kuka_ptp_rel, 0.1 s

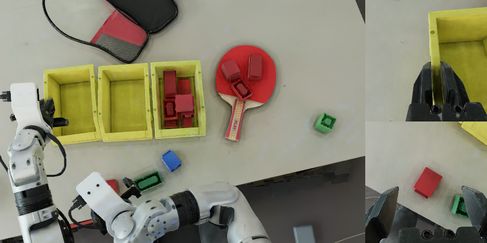R joints -55 -3 63 -14 105 32 -92, 227 96 72, 58 29 -77, 46 -89 2, 77. L joints -53 27 0 39 -13 47 -15, 468 200 72, 79 -11 -60, -14 -99 0, 11. Camera 145 -45 838, 26 -6 -96, -23 -97 0

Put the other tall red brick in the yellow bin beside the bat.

R: PTP_REL {A1 0.12, A2 0.03, A3 0.00, A4 0.03, A5 -0.18, A6 0.06, A7 0.06}
L: GRIP(0.0)
